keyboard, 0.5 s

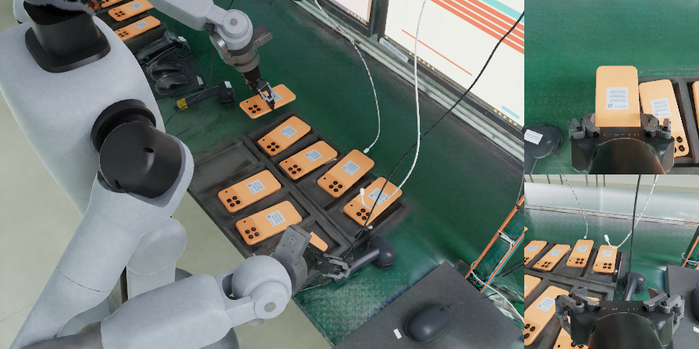R 147 886 552, 52 58 63, 77 -1 -64, 102. L 10 981 1110, 28 94 18, 57 -1 -82, 77. Camera 1063, 0 77 64, 100 0 0

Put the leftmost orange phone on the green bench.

L> d22 f26 w60 e2 x41
